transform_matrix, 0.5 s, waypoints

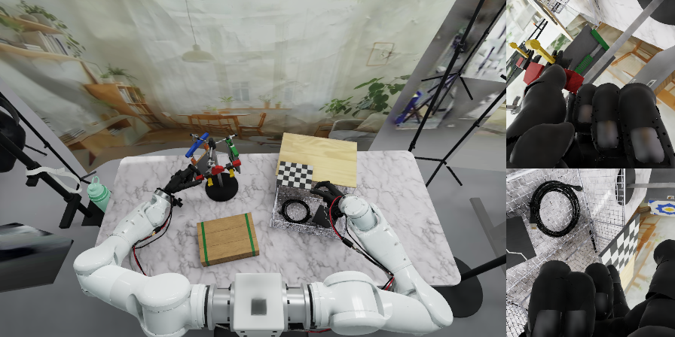R 458 -237 241, 41 90 -16, -63 41 66, 52, tips -13 -112 197, 10 -167 200, 11 -119 114, 15 -111 103, 21 -115 96. L 537 239 257, 12 -97 -19, 99 12 4, 14, tips -22 143 198, -15 154 196, -11 118 119, -7 115 105, 2 117 92. Camera -119 -7 1290, 56 2 -83, -1 -100 -3
right matrix: -0.662 -0.629 0.407 0.458 0.167 0.405 0.899 -0.237 -0.731 0.663 -0.163 0.241; gripper: 0.052; thumb: -0.013 -0.112 0.197; index: 0.010 -0.167 0.200; middle: 0.011 -0.119 0.114; ring: 0.015 -0.111 0.103; little: 0.021 -0.115 0.096
left matrix: 0.014 0.992 0.123 0.537 0.193 0.118 -0.974 0.239 -0.981 0.038 -0.190 0.257; gripper: 0.014; thumb: -0.022 0.143 0.198; index: -0.015 0.154 0.196; middle: -0.011 0.118 0.119; ring: -0.007 0.115 0.105; little: 0.002 0.117 0.092

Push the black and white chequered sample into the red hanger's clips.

right matrix: -0.620 -0.480 0.620 0.446 0.472 0.403 0.784 -0.229 -0.627 0.779 -0.023 0.235; gripper: 0.046; thumb: -0.009 -0.115 0.196; index: 0.013 -0.162 0.197
left matrix: 0.011 0.992 0.122 0.537 0.193 0.118 -0.974 0.239 -0.981 0.035 -0.190 0.257; gripper: 0.000; index: -0.016 0.154 0.196
